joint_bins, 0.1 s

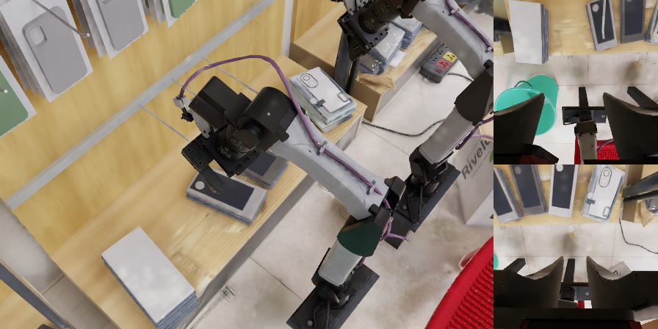R joints -11 81 94 -74 -6 -9, 291 -234 397, 49 2 -87, 0 -100 -2, 33. L joints 10 85 109 -88 4 10, 271 235 439, 46 1 -89, 0 -100 -1, 87. Camera -104 596 1274, 36 -40 -84, -75 -67 0

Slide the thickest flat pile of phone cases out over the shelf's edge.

127 124 113 141 129 129 93 128 128 128 128 128 128 255
